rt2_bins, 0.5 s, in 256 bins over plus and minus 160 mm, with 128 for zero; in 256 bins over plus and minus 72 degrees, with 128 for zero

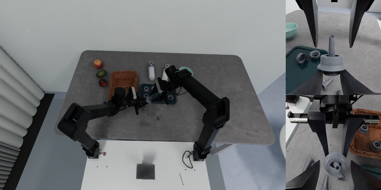R 285 -28 194, -16 75 -65, 97 23 2, 41. L 280 1 154, 23 -94 -27, -97 -24 1, 21. Camera -185 22 953, 54 0 -84, 2 -100 1

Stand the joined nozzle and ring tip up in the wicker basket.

0 128 128 128 128 127 128 255 127 128 128 128 128 128 255
